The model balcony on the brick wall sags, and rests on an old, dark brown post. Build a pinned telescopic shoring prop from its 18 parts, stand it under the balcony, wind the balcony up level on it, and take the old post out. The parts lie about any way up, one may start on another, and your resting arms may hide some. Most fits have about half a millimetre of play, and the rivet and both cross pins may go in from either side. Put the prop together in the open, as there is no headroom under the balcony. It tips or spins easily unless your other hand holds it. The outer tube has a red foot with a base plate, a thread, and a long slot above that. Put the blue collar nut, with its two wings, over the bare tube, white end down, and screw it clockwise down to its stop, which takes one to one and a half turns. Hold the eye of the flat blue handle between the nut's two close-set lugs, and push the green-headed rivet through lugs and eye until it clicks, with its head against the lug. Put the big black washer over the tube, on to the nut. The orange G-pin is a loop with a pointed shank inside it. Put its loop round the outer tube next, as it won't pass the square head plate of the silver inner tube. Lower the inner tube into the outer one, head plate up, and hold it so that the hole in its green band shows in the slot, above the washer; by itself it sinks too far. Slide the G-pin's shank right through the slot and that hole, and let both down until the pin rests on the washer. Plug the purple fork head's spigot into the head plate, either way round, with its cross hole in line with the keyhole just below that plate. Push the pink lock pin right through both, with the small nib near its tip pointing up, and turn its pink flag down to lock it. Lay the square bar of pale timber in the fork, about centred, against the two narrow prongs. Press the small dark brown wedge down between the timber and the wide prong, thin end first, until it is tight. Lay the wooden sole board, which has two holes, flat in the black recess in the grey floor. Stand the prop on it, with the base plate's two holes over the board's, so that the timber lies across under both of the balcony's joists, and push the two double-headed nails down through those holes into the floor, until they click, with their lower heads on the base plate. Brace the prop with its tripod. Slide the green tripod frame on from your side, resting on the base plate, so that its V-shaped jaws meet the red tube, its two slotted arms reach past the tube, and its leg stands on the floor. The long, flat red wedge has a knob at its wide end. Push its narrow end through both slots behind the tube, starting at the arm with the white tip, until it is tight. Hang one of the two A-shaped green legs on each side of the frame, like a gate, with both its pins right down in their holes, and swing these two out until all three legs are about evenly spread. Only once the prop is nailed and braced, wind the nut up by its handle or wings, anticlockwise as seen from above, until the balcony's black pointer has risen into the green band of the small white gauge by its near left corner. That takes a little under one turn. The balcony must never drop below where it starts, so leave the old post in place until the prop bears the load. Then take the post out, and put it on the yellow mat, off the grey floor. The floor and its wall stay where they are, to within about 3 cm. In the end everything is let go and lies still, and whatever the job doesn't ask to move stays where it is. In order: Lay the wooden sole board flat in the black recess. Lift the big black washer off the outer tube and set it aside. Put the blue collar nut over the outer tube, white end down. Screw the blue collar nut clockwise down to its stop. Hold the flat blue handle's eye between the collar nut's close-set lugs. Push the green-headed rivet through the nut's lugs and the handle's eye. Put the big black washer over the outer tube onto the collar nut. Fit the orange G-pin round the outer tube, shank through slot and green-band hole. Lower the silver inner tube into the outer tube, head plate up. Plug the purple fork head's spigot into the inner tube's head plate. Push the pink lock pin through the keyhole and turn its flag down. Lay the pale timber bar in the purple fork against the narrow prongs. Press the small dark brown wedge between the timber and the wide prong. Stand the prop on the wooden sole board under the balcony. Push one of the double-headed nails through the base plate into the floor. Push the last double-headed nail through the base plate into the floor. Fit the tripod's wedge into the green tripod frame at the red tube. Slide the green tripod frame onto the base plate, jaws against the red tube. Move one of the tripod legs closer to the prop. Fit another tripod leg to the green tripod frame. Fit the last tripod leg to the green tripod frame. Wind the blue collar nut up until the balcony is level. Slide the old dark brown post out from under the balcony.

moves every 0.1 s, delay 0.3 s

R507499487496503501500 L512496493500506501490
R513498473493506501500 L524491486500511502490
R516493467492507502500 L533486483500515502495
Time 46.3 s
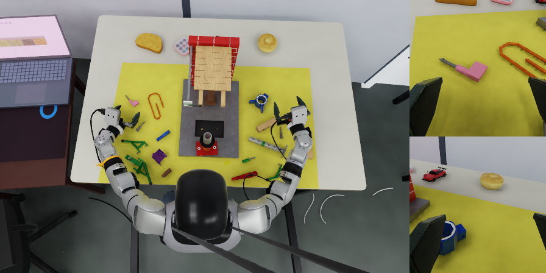C573 R578727359479512597597489522080e566722272 L431746357537533587593491464080e438719279

R516493468493507502500 L536483484500516501500
R517501467492508503500 L536484484500516501500
R518507466492508502500 L533484482500516501500
R519508467492508502500 L534485482500516501500
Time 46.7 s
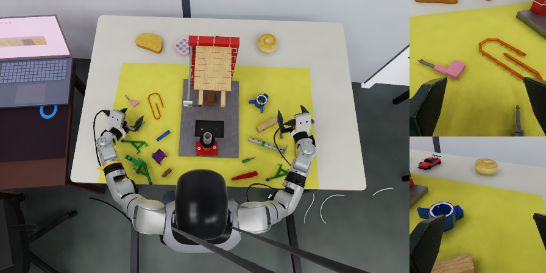C573 R582729349485521597598492517080e569723264 L438744352546535582588493453071e437722274

R519509467493508502500 L533485481500515501500
R519510466492508502500 L533486480500515501500
R519512466492508501500 L532486480499515501500
R519515466492508502500 L532487480499515502500
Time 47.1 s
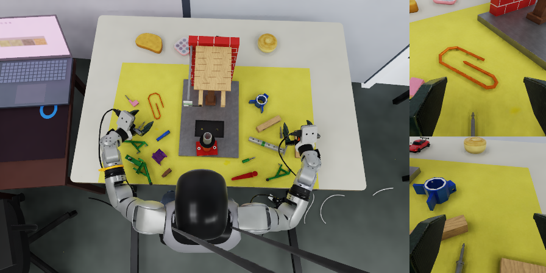C573 R588733337493532594600496509080e570723254 L449739346560537571578496437071e435723270

R519516467493508502500 L532487480499515501500
R517521469493508502500 L532488479499515501500
R516525471493507501500 L531488479499516501500
R516528472493507501500 L531488480499515502500
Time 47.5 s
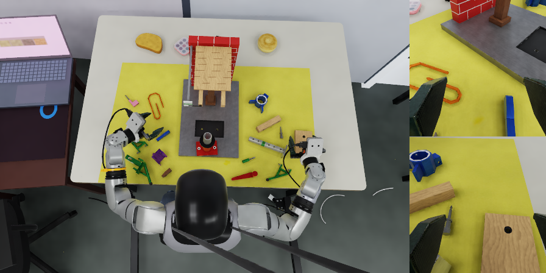C573 R594739325500542591600498500080e570723246 L461735340571539559565498424071e434722269

R513519481495505500500 L532487480499516502500
R508509489498503500500 L534486478498516502500
R505502494 L530488480498515501500
R505502494 L530488479498515501500
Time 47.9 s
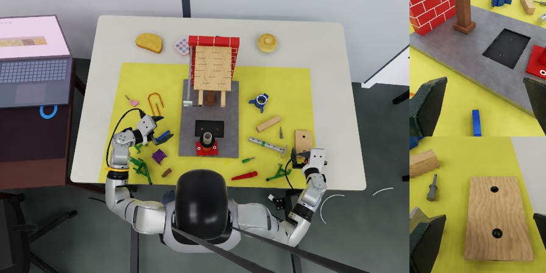C573 R598746317505549587600500494080e569723241 L471731334579541546551499414071e433721269

R505503494 L529489480498515501500
R505502495 L528489481498514502500
R504502496 L517494487498508501500
R503501497 L514495489498507500500
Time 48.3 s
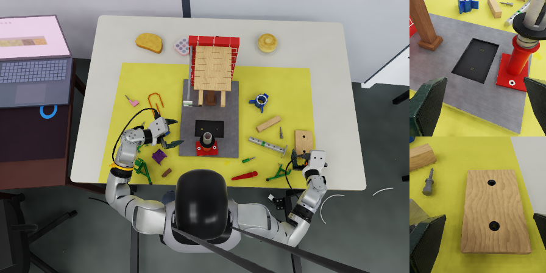C573 R599748316506549587600501493080e568723241 L484726326585544527531500405071e434719273

R502501498 L513494491499506500500
L514493492499507500500
L512495492498506499500
L510496494498504499500
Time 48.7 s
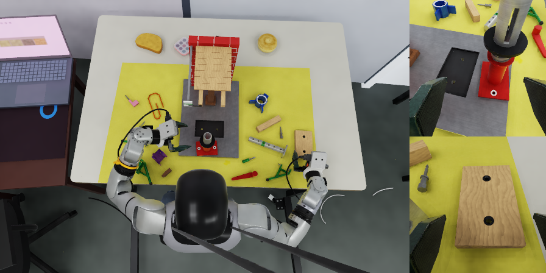C573 R600749315507550586600500492080e568723240 L491724322587547516519499402071e435718277

L508496495499503499500
L507495496499503499500
L507495496499503499500
L508495496499503499500
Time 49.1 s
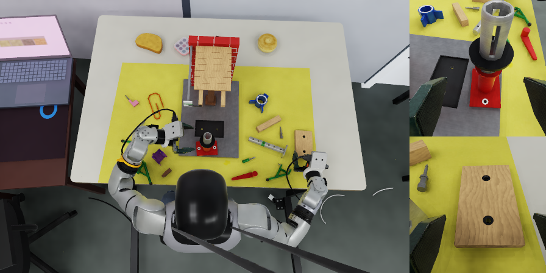C573 R600749315507550586600500492080e568723240 L495722319587548510512499401071e436717279

L506496497
L503497499
L501497500
L501497500
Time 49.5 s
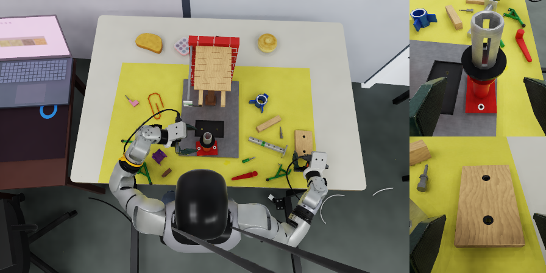C573 R600749315507550586600500492080e568723240 L497721317587548506508499400071e437716281

L501497501
L500497501
L499498502
hold
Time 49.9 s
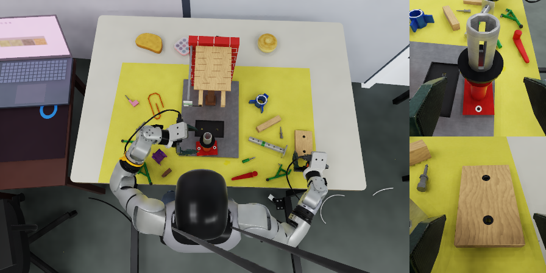C573 R600749315507550586600500492080e568723240 L498721317587548505507498400071e437716281

hold
hold
hold
hold
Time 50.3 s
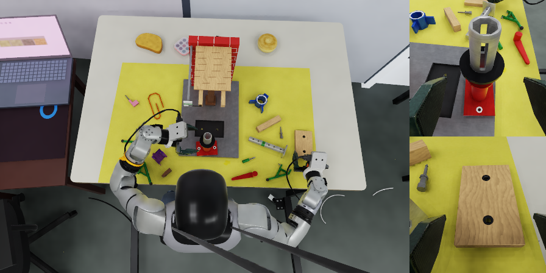C573 R600749315507550586600500492080e568723240 L498721317588548506507498400071e437716281

R500505509 L507504500501501501500
R501509517 L512506501
R500512520 L513509502
R501509512 L507508502
R501506509 L507508502
R501504509 L508507502
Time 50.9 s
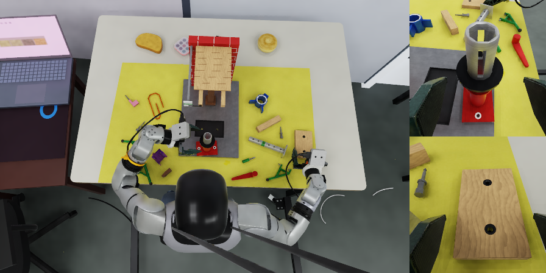C573 R600750318507549587600501492080e568724243 L501721317588547504506498400071e439717282

R501503510 L509507502501499502500
R500503509 L508507502502499502500
R500502507 L506506502
R500500505 L506506501
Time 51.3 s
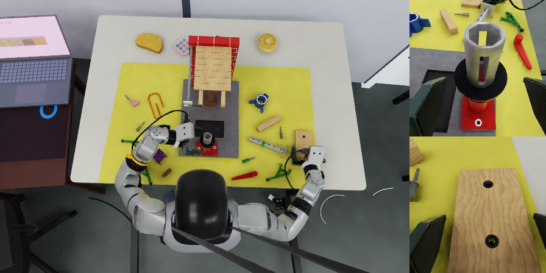C573 R600753321507550586600502491080e568725247 L504723317588547504506498400071e440718283

R500499504 L506506501
R500498504 L507506502
R499497503 L504504502
R499497503 L502503501
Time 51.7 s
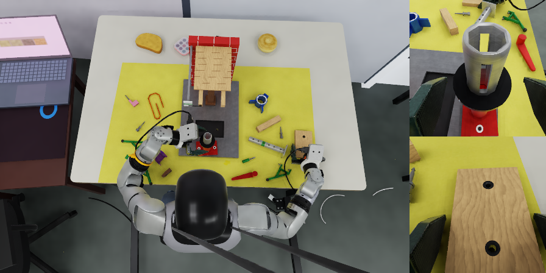C573 R600754323507550586600502491080e568725248 L506725317588548505506499400071e442719283

R499497503
R499498503
R499498502
hold
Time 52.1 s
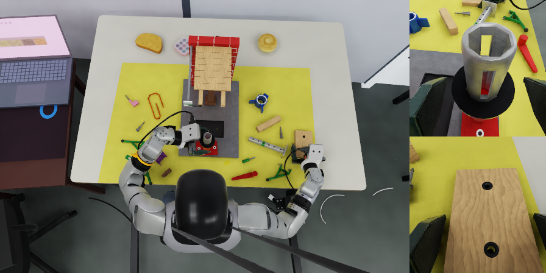C573 R601754323507551586600501491080e569725249 L508726318588548505506498400071e443719284

hold
hold
R500500500501500499460 L500500500500500500460
R500500500501500499460 L500500500500500500460
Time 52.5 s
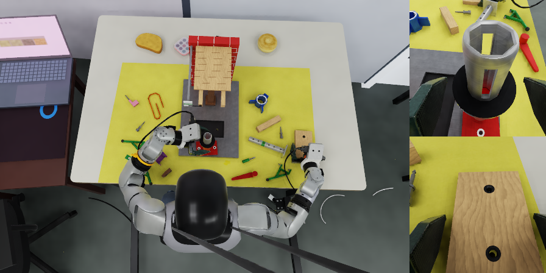C573 R600754323507550586600500492080e569725249 L508726318587548505507499400071e443719284

R500500500501500500460 L500499500500500500460
R500501499500500500460 L500499499500500500460
R500501499500500500460 L500500499500500500460
L500500500500500500460
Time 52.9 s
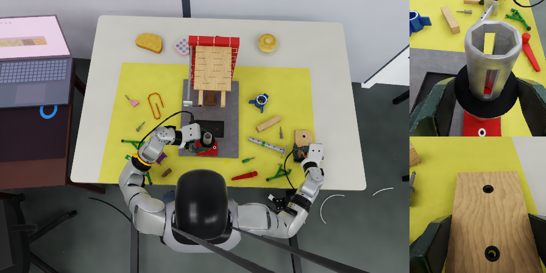C573 R600754324507550586600500492066e569725249 L508726318587549506507500400054e443719284

hold
hold
hold
hold
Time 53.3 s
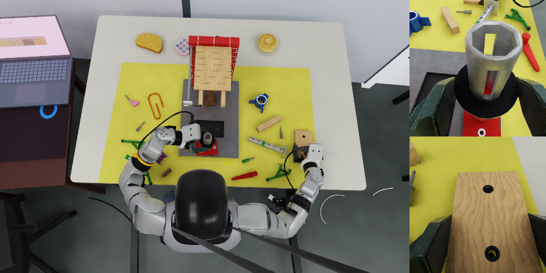C573 R600754324507550587600499492066e569725249 L508726318587549506507500400054e443719284

L500492500
L500483500
L499477500
L499475499
L499476499
L499476499
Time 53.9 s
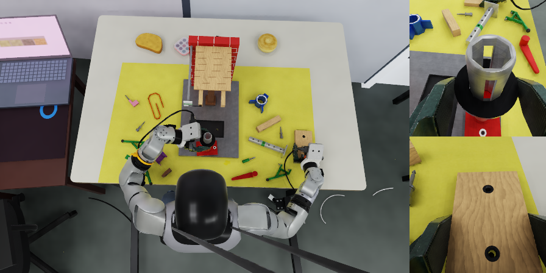C573 R600754323507550587600499492066e569725249 L508723318587549506507501400054e443718286

L499477499
L499477499
L499485499
L499494500
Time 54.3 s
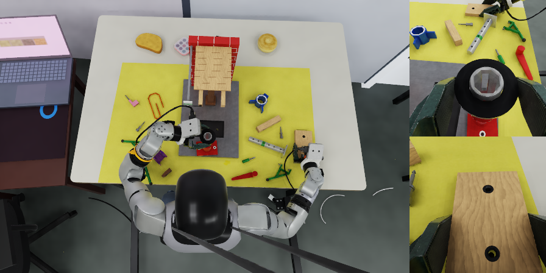C573 R600754323507549587600499492066e569725249 L508714318587549506507501400054e444713290

hold
hold
hold
R499490500 L486494495
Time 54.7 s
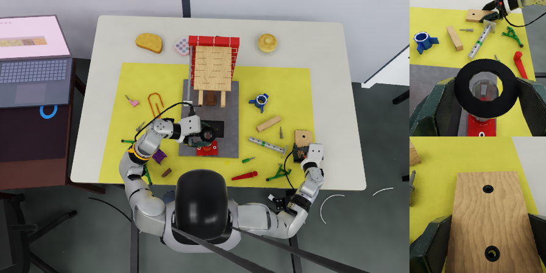C573 R600754323507549587600499492066e569725249 L508709318587549506507501400054e444710292

R498480501 L473489490
R497474502 L469487487
R490465506502494500490 L477500485
R483463506501491500490 L482513484500499499490
R479463507501489500490 L486517485
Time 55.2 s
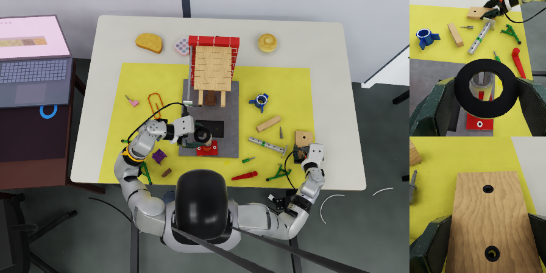C573 R600751323508551586600500491066e569724248 L502707317587549507508500400054e441709289

R472471508501487500490 L495522486502498499490
R468477508501485500490 L503529487502498500490
R468482508501484500490 L506531489502497500490
R466489508500483500490 L507532490503497501490
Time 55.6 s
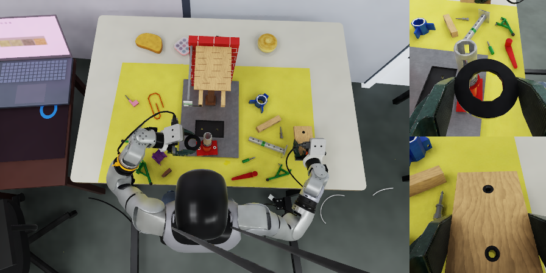C573 R595740324500551586600499501066e572720247 L495712311587549507509498400054e435713282

R463494508500483500490 L508535488502497501490
R465496508501484500490 L508533488502497501490
R465497509501483500490 L509533488502497500490
R464499509501482500490 L511535487502497500490
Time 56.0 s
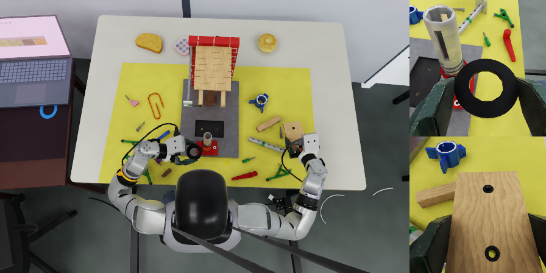C573 R585736327484551585598500518066e574718248 L497723306587548510513498401054e435721273

R466499508501483500490 L510533487
R466502507501484499490 L511533486502499500490
R465502507501483499490 L511536486502498500490
R467502507500484499490 L511534486
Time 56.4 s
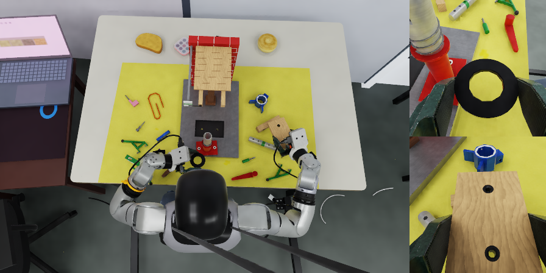C573 R573736329467550580593501537066e574718251 L500735302586548514518498402054e436726263

R465502507500483499490 L509531490e502502485
R463504507500482499490 L506529492501500500490
R470503506500485499490 L504523493
R469504505500484499490 L503512493
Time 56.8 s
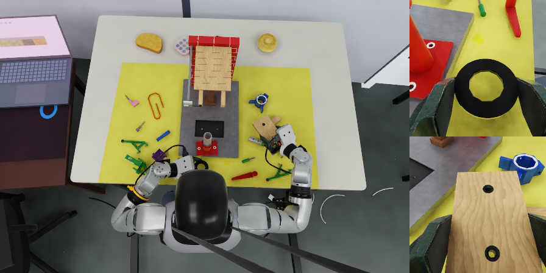C573 R560737331452550572584501555066e574718255 L502747299586549518521500402054e437728255

R465504506500482500490 L503504494
R470503506500485500490 L503502494
R469505505500485500490 L503501494
R464506505500483500490 L503501494
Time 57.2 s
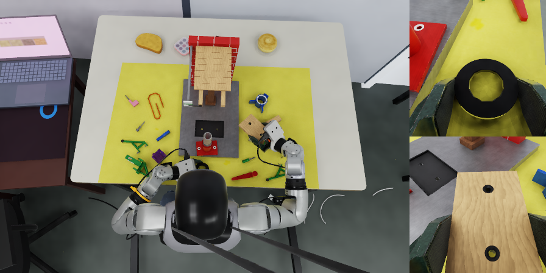C573 R549738334439550561571501570066e573718260 L503754298585549519521501402054e438729253

R469503505500485500490 L503501494
R468504504500484499490 L503500495
R464505505500483500490 L502499497
R469503505500485500490 L501499498
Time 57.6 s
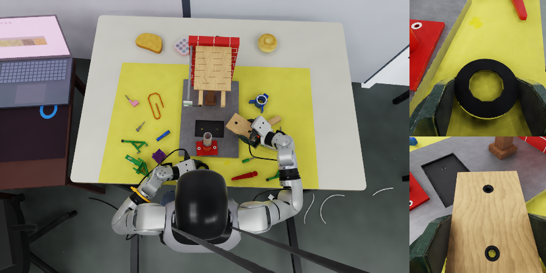C573 R539739335429550550558501581066e571719267 L503754298585549519521500402054e438729253

R469505504500485499490
R465504505500482499490
R469503505500484500490
R473504504500486500490
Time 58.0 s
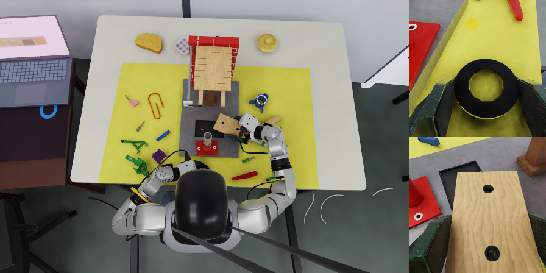C573 R527741337421550536542501591066e567719275 L503754297586549518521500402054e438729252

R475503503500487500490
R473501504501487500490
R479501504501489499490
R484503503501492499490
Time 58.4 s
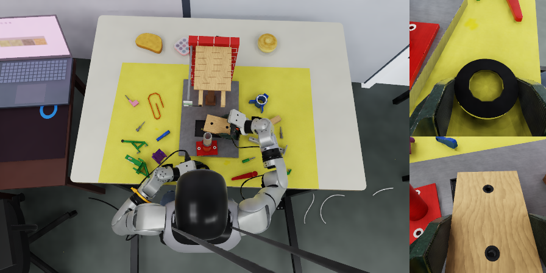C573 R515743338416550519523502597066e560718284 L504754297586548518521500402054e438729252

R489504502501494500490
R490504502501495500490
R491502503502495500490
R491501503502495500490
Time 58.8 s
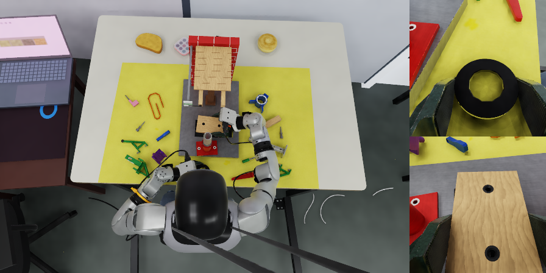C573 R509745339414550509512502599066e554717289 L504754297586548518521500402054e438729252

R491501502502496500490
R491501502502496500490
R492498502502496500490
R494496503502497500490
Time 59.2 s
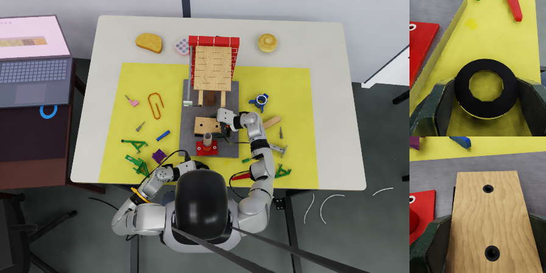C573 R507748339414550506508503600066e551717291 L504754297586548518521500402054e438729252

R496495502
R495494502
R495493502
R495493502
